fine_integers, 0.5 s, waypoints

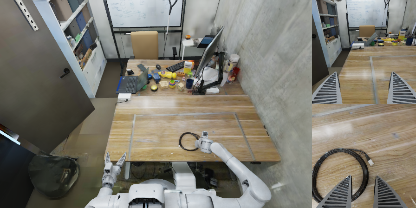R 471 -395 71, 43 -13 -89, -28 -96 0, 54. L 347 260 205, 94 -1 -34, -1 -100 -1, 119. Camera -54 -51 1276, 62 2 -78, -1 -100 -3
47108,-39452,7100,29619,-4217,7077,5396,34744,26021,20537,-25665,259,-18101,11913

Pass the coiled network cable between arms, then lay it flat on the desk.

48403,-40063,6816,29700,-4262,7089,5450,34744,26021,20537,-25665,259,-18101,11913
